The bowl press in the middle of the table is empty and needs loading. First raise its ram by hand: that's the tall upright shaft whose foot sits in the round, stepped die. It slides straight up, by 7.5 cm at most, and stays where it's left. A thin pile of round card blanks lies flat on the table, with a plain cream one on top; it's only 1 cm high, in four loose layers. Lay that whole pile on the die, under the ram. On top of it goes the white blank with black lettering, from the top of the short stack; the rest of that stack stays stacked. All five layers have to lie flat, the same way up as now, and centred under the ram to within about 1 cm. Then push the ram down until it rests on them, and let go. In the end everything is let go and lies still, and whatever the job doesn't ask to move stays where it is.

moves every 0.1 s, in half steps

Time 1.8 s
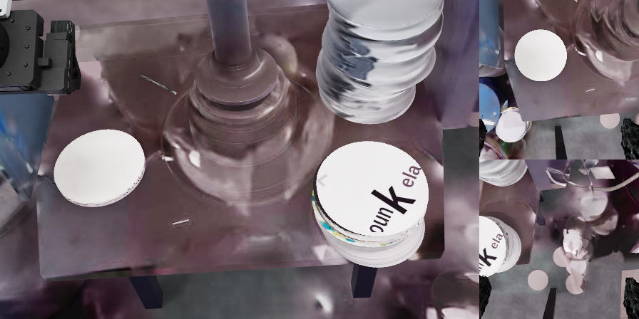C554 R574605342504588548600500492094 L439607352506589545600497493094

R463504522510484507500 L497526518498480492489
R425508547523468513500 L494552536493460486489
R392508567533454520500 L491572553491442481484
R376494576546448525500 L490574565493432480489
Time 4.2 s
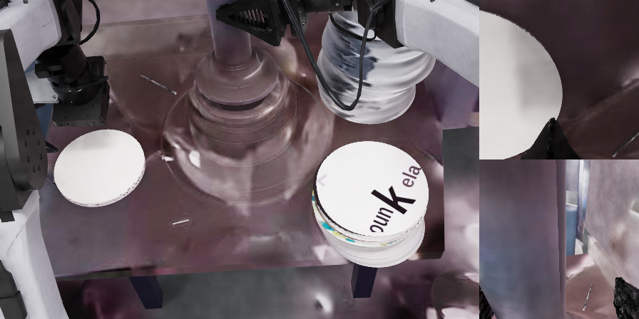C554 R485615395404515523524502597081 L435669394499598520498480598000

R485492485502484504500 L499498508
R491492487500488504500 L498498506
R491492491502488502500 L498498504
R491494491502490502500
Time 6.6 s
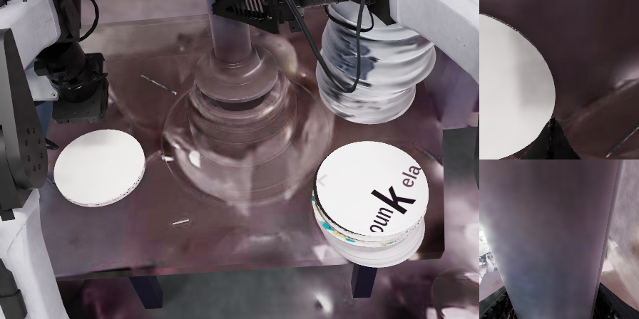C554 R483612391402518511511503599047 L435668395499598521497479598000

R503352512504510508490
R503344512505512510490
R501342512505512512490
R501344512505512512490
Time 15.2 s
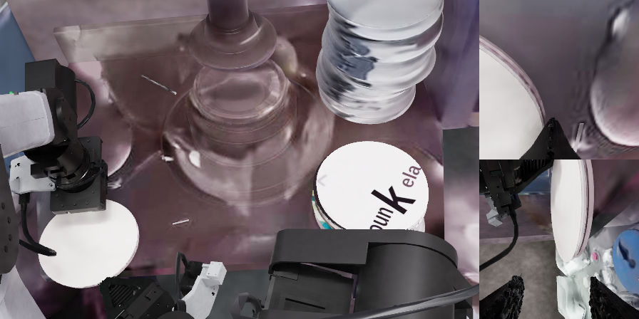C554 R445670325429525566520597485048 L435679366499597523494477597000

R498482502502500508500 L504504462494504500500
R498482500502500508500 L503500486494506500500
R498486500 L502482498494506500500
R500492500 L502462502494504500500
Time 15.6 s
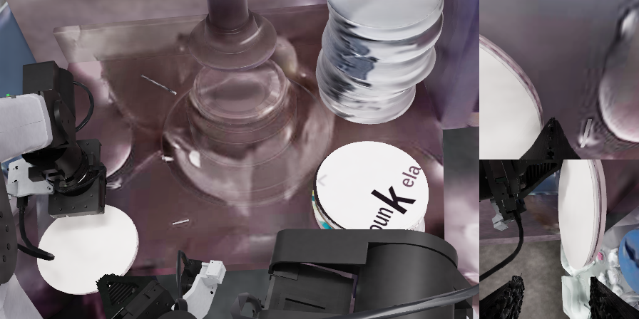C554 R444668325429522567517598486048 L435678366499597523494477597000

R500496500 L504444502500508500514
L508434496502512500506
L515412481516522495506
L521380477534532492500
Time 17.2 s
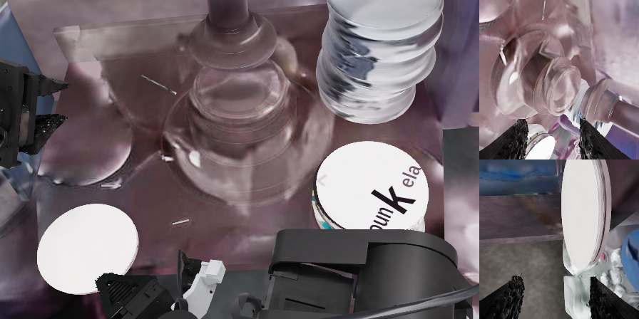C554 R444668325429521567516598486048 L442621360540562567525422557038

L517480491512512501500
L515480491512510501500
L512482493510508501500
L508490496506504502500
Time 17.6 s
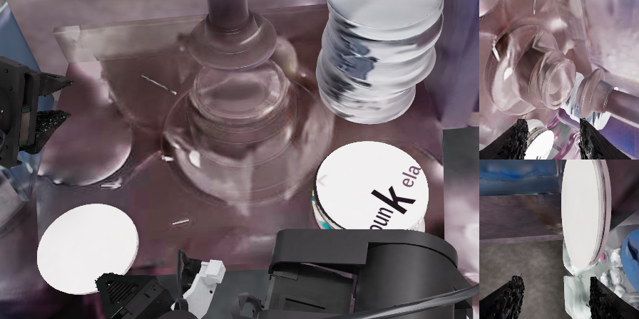C554 R444668325429521567516598486048 L444618359543559568528420552038

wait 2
L500504502
L500504502
L500504502
L498504502
L498504502
L498504502
L498504502
L498504502
R492518504502500502500 L498504502
R485536511506500504500
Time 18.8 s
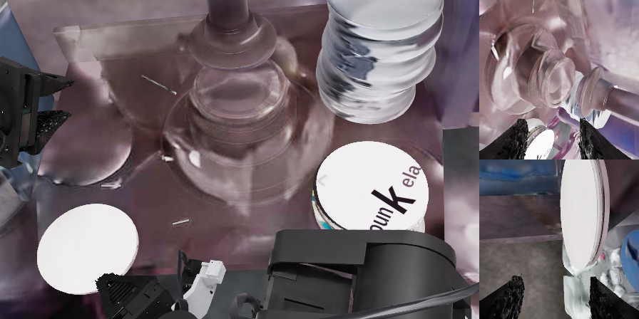C554 R444670325429522567517598486048 L444618358543559568528419552038

R475546518508500507500
R465534520511500513500
R459502525511500519500
R458480531509500519500
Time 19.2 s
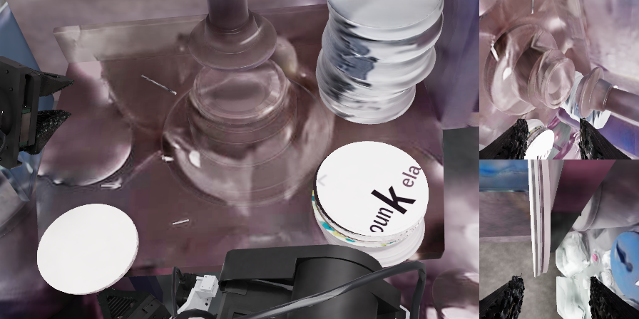C554 R441680327429521567518598488048 L444618359543559568528419552038

R460472535507500516500
R462474534505498512500
R467486524502496508500
R475498516
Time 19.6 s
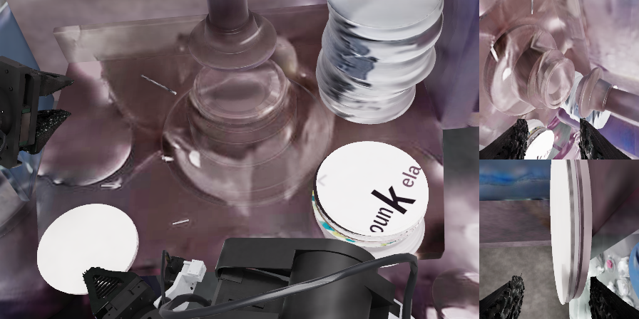C554 R437675332430514570511599491048 L444618359543559569529419552038

R482508505500494500460
R484510501500494498460
R486510501500494500474
R486512501498494498492
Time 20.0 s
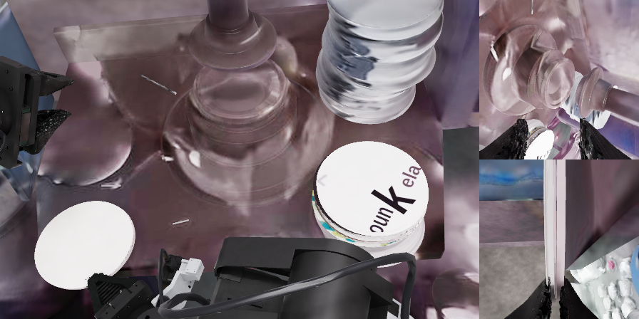C554 R436675332429514570511599491008 L444618359543559569528419552038

R488512501498494498493
R488512501498494498493
R490512501498494498493
R492490500502496502493
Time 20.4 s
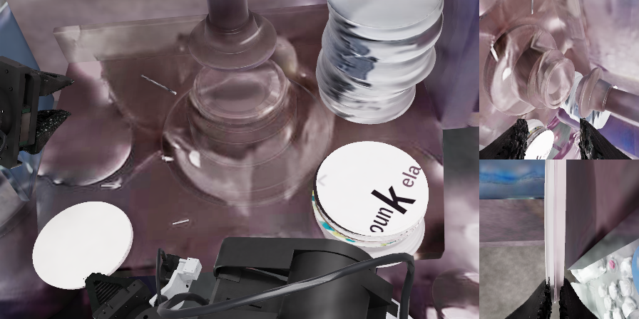C554 R435675332429513569510599492008 L444618359543559569528419552038

R494466500504500506493
R506444504506506508493
R518424505509510509493
R553404511511522511493
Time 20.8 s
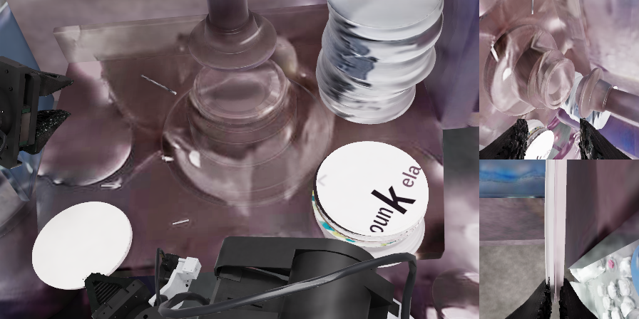C554 R436674332429513569511599492008 L444618359543559569528419552038

R581386515513532513493
R601372520515542515493
R610370523515546517493
R616372523515548519493
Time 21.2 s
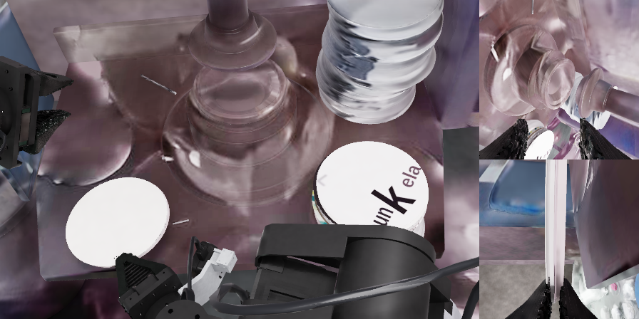C554 R450663335441511580511599495008 L444618359543559569528419552038

R620378523515548519493
R620382523515548519493
R620386523513548519493
R611398537513544519493
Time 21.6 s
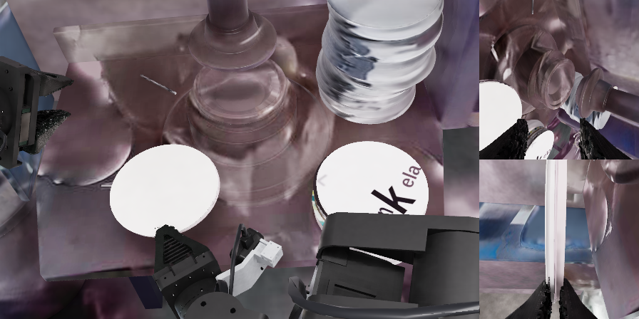C554 R465651338456505590507600498008 L444618359543559569528419552038

R603412550511542515493
R584440567509532511493
R569454572507524510493
R553466577504514508493
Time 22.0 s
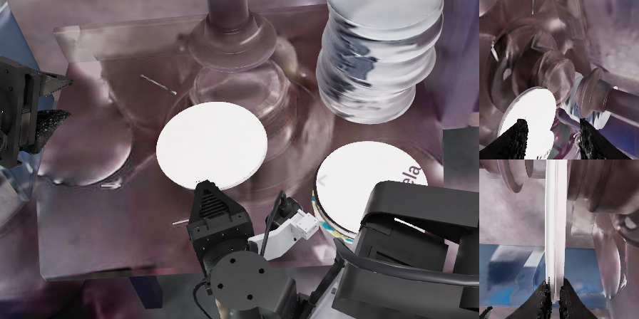C554 R477646350473502596504600500008 L444618359543559569528419552038

R535468576504508508493
R511468549506500508493
R499470546506496508493
R497480544504494506493
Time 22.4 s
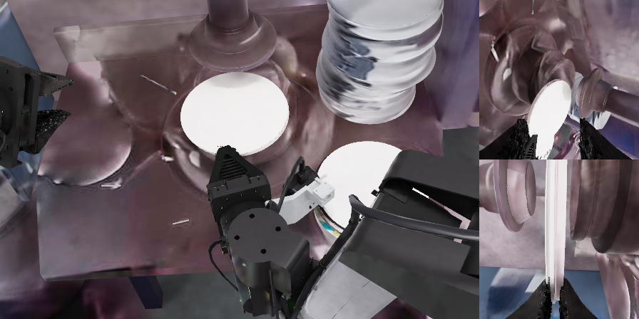C554 R482645360477500597503600500008 L444618359543559569528419552038

R499484548504496504493
R500484536
R496486524
R493486520502496504493
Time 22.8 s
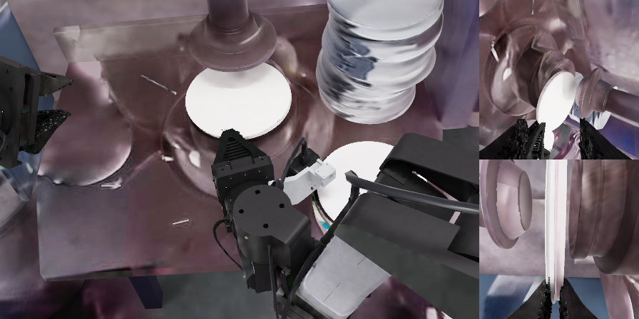C554 R483645367478500598503600500008 L444618359543559569528419552038

R496484524
R500482524
R497482520504498504493
R497484516504498504493
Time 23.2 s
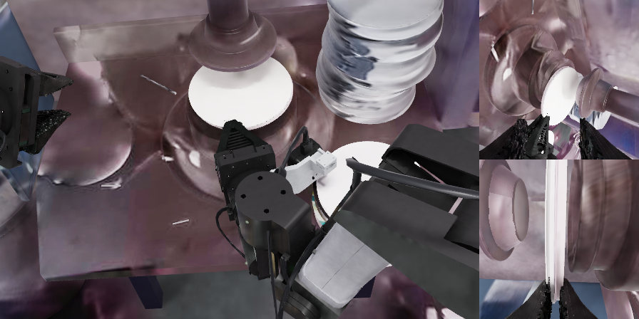C554 R484645371478501598503600500008 L444618359543559569528419552038

R497484516504498506493
R497482516504498506493
R497480512504498506493
R495478508504498506493
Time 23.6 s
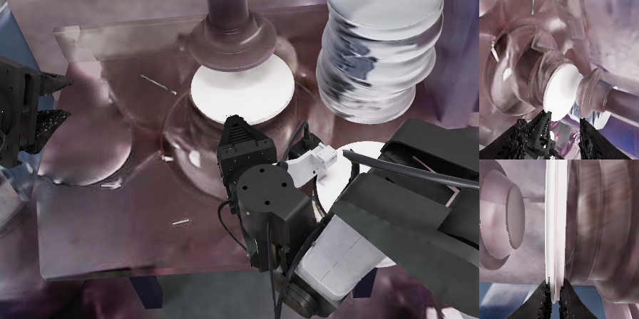C554 R485646373479501598503600500008 L444618359543559569528419552038

R494478502504498506493
R494478500504498506493
R494478500504498506493
R494478500504498506493
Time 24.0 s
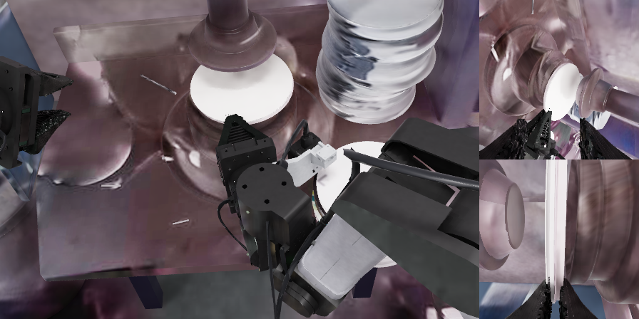C554 R485646373478501598503600500008 L444618359543559569528419552038

R496480500504498506493
R498482500504498506493
R498484500504500504493
R500484500
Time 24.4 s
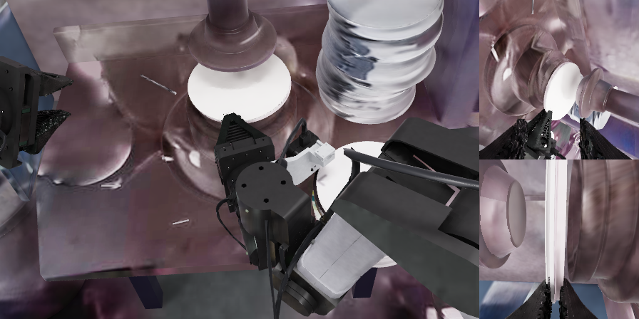C554 R484645373477501597503600500008 L444618359543559569528419552038

R500484500
R502486498
R502486500
R502486498
R502488498
R502488498
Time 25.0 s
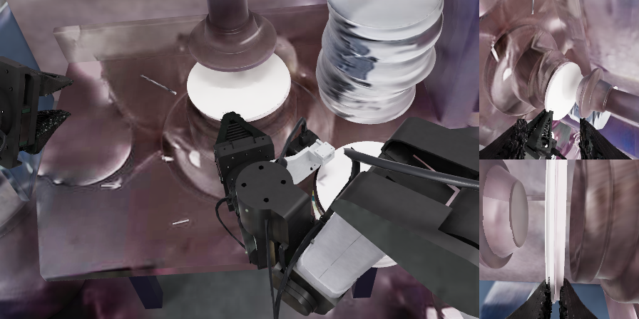C554 R484645373477500597502600501008 L444618359543559569528419552038

R502490500
R502492500
R502494500
R502494500
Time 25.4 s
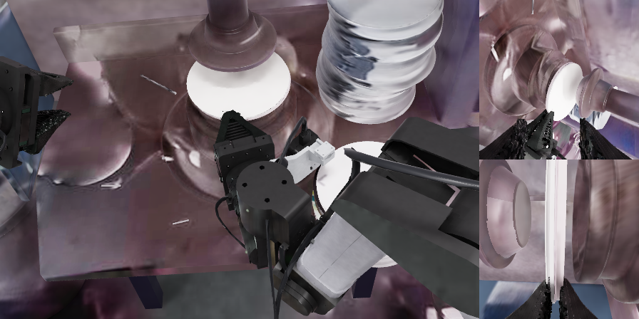C554 R484644373477499597501600501008 L444618359543559569528419552038

R502496500
hold
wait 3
R498508502
R496516506
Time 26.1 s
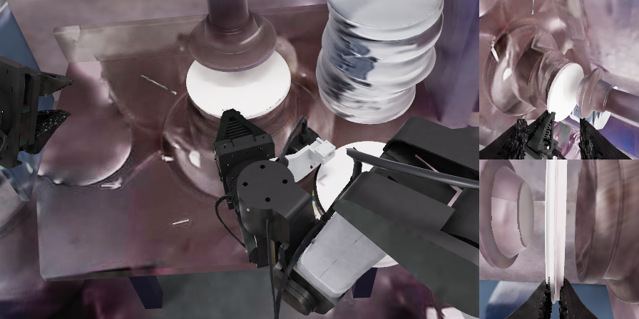C554 R484643373477498597501600502008 L444618359543559569528419552038

R496522506
R496530506
R496536506496500498531
R496540506496500496531
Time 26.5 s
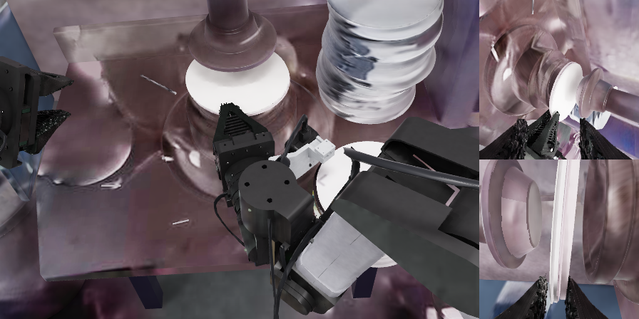C554 R484642373477495597498600504027 L444618359543559569528419552038

R498540506494500494522
R498542506494500492500
R498546504492500493500
R498546506492500493500
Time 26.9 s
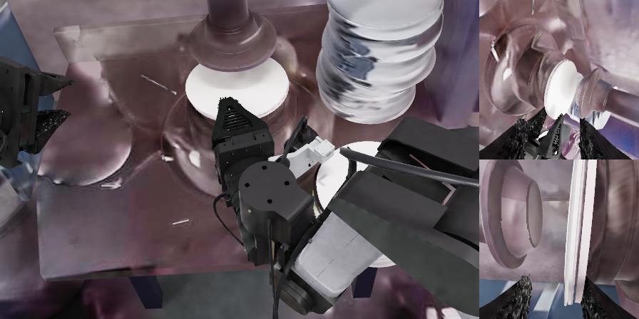C554 R483643374477495597498600504037 L444618359543559569528419552038

R505540482492500493500
R511526459496500496500
R517518451486500495500
R521514455476500494500
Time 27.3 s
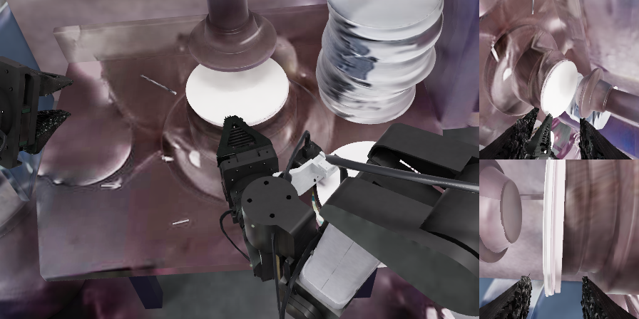C554 R485648370477501597502600500037 L444618359543559569528419552038

R520500467463502492491
R523502477453504491491
R525528478441502484489
R523550481435502478493
